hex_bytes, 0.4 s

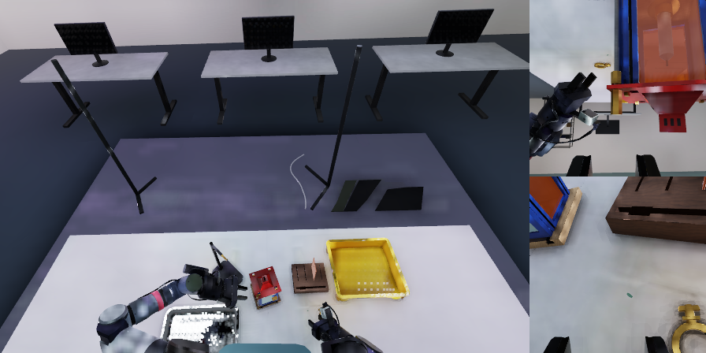R 184 1281 316, -50 60 63, 87 29 40, 44. L -121 1127 381, 83 56 4, -5 1 100, 25. Camera 1337, -2 73 69, 100 3 0

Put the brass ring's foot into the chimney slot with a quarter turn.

75DA706E85F07335E801D800800800800800800749
